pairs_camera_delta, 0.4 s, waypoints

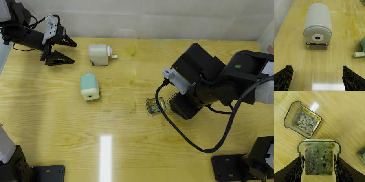R 125 41 567, -23 28 93, 73 -59 35, 45. L -225 -133 666, 81 23 54, 6 88 -47, 73. Camera 590, 3 -46 -89

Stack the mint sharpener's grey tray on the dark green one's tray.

R: position x=+0 y=-10 z=-1 rotation rx=+3.3 ry=-0.8 rz=+1.8 grip=-10 | L: position x=+0 y=+0 z=+0 rotation rx=-0.1 ry=+0.1 rz=-0.1 grip=+1
